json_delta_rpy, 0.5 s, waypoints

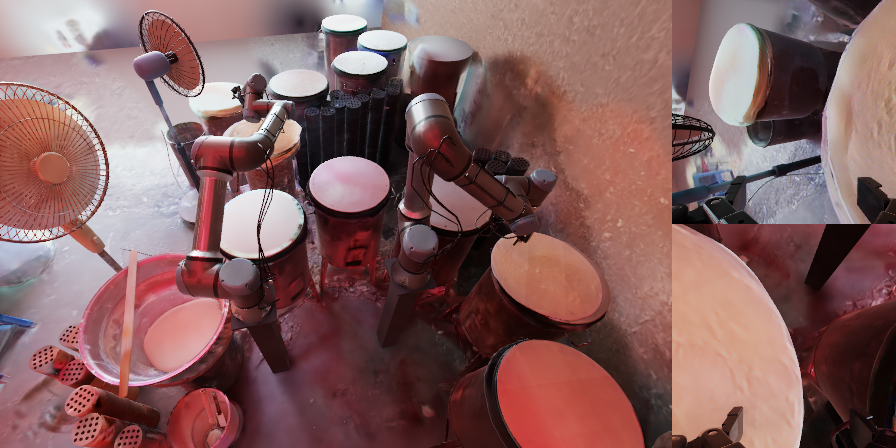R 32 -699 842, 0 0 -100, 89 46 0, 87. L 989 283 987, 62 41 -67, -56 -36 -75, 88. Camera -548 115 1823, 62 -14 -77, -22 -98 0

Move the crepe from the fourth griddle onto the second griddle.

{"right": {"position": {"x": -1.3, "y": -0.7, "z": -17.8}, "rotation": {"roll": 0.0, "pitch": 0.0, "yaw": 0.2}, "grip": 0.54}}
